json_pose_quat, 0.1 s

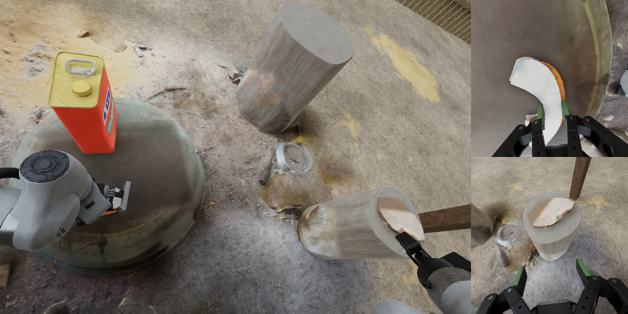R 420 -515 590, 50 -49 -71, -70 -72 1, 88. L 409 343 247, 0 0 -100, -95 -30 0, 33. Camera 292 112 1028, 48 -21 -85, 16 -93 32
{"right": {"position": [0.420, -0.515, 0.590], "rotation": [0.145, 0.858, -0.347, 0.350], "gripper": 0.088}, "left": {"position": [0.409, 0.343, 0.247], "rotation": [0.002, -0.808, 0.590, 0.001], "gripper": 0.033}}

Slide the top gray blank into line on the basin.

{"right": {"position": [0.419, -0.515, 0.590], "rotation": [0.145, 0.858, -0.347, 0.351]}, "left": {"position": [0.404, 0.344, 0.249], "rotation": [0.002, -0.795, 0.607, 0.001], "gripper": 0.023}}
